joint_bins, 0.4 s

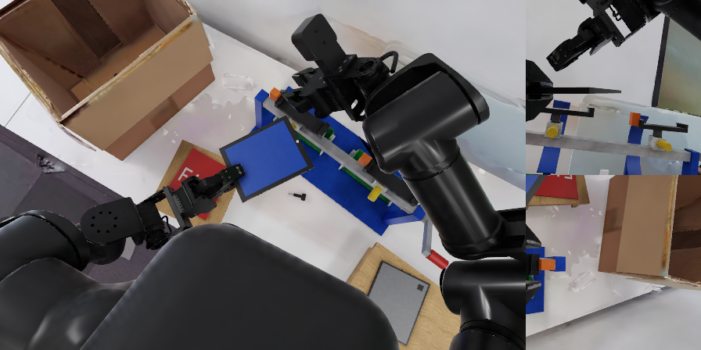R joints -53 -17 56 -105 -31 73 34, 448 108 357, 11 63 -77, 99 -17 0, 33. L joints 47 47 -22 -123 -64 6 36, 261 132 286, 85 -51 11, 1 -20 -98, 5. Camera 159 20 966, 17 9 -98, 47 -88 0

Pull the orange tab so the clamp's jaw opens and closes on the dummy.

128 128 128 128 128 128 128 80 108 98 113 122 106 152 91 0
